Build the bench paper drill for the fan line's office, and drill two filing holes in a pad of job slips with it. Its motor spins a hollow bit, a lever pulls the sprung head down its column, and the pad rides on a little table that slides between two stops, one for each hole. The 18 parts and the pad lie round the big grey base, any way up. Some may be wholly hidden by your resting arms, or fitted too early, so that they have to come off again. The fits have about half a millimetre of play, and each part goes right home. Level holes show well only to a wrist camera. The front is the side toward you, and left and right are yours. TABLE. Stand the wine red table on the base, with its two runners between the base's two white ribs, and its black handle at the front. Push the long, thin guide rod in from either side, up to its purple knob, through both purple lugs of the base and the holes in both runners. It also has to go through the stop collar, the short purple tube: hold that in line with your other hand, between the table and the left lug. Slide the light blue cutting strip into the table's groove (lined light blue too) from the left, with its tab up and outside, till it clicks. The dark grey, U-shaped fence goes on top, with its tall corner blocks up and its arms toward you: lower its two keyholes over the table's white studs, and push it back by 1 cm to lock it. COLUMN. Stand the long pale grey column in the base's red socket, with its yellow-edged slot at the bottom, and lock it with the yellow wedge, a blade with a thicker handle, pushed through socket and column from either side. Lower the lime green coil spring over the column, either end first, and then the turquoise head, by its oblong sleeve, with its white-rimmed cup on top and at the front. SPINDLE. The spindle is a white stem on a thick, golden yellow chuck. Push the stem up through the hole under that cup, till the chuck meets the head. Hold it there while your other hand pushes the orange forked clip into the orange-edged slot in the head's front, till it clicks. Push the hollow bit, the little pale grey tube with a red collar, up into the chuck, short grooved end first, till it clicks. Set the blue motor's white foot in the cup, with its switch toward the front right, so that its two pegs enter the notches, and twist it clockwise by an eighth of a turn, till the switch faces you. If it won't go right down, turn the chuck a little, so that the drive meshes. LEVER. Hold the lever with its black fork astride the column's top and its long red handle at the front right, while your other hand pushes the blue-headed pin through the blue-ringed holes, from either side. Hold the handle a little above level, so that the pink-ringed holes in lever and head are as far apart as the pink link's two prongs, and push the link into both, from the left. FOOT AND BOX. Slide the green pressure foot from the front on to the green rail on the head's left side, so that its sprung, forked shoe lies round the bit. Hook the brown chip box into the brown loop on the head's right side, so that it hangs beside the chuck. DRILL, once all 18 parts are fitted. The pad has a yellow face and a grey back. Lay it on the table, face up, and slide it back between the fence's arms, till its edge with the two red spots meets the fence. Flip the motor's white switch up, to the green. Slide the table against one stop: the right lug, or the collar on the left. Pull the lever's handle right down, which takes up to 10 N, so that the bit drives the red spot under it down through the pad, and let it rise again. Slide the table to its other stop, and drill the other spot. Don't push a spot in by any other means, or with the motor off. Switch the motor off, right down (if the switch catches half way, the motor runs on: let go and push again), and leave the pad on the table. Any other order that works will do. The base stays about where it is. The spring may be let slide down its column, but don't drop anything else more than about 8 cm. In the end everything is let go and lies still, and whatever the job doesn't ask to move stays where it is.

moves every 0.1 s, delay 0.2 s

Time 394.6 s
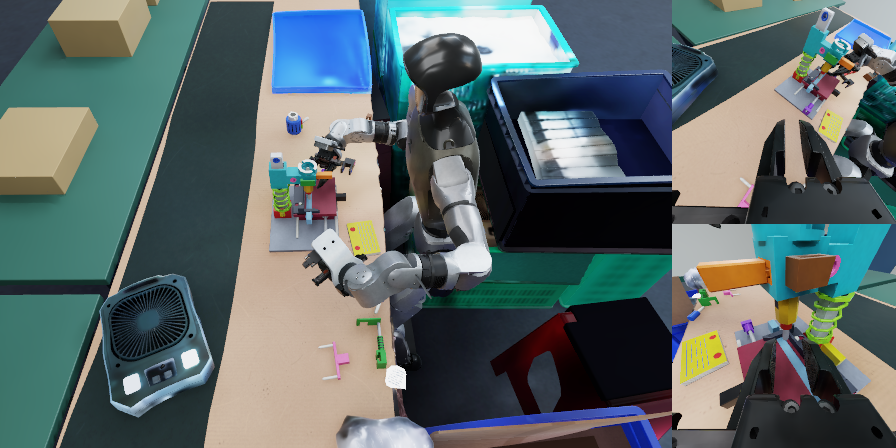C553 R483712443458525413410500544027e548703485 L491685370456558568575482564014e555661350

L511506483487504501500
L510505485487503501500
L510506485487504501500
L511507485487504500500
